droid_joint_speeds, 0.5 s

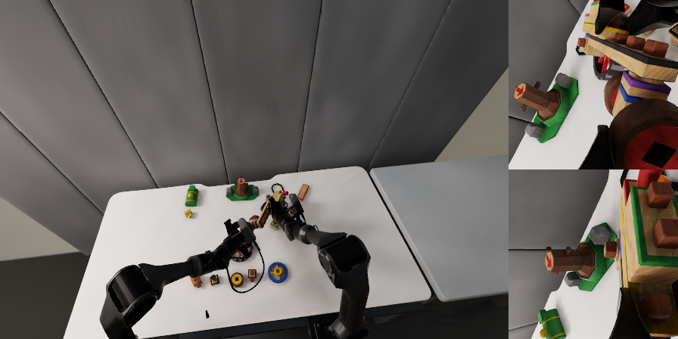R joints 18 108 -52 9 -15 69, 458 -154 130, 78 18 -59, -50 -37 -78, 31. L joints -50 105 -56 -47 -22 79, 358 -37 158, 70 -47 -53, -71 -46 -53, 51. Camera -75 -47 1007, 65 -4 -76, -9 -100 -3

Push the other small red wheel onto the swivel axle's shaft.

[0.00, 0.00, 0.00, 0.00, 0.00, 0.00, 1.00, 0.00, 0.00, 0.00, 0.00, 0.00, 0.00, 0.89]
